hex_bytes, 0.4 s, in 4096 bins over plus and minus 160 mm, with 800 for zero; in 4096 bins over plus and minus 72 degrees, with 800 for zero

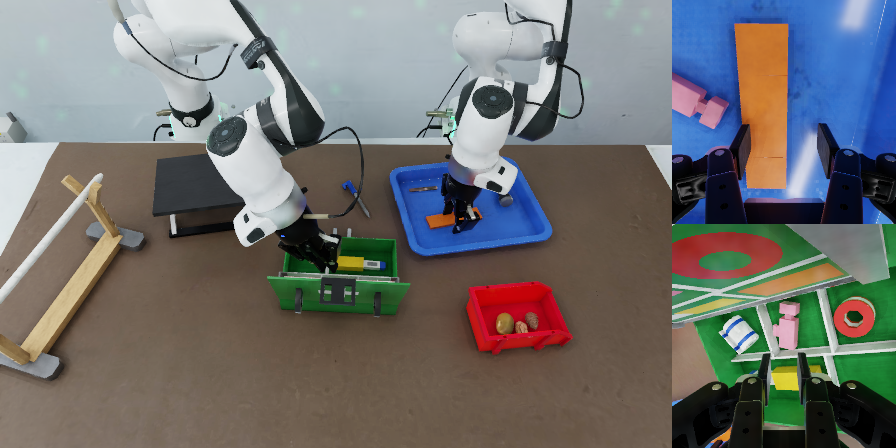R -10 751 459, 43 90 -10, -84 44 32, 24. L 278 826 627, 1 100 0, 24 0 -97, 54. Camera 847, 1 80 60, 100 -1 0

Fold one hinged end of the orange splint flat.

800800800800800800B858008027FC800800800613
